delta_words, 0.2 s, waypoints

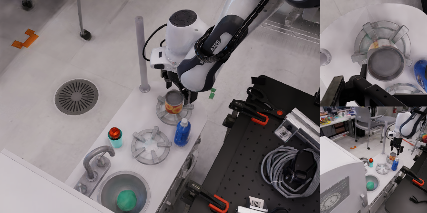R 59 951 644, 1 100 -1, 65 -1 -76, 85. Camera 1059, 0 85 53, 100 0 0

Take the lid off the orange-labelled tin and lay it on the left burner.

R left 8 down 9 away 9 tipleft 1
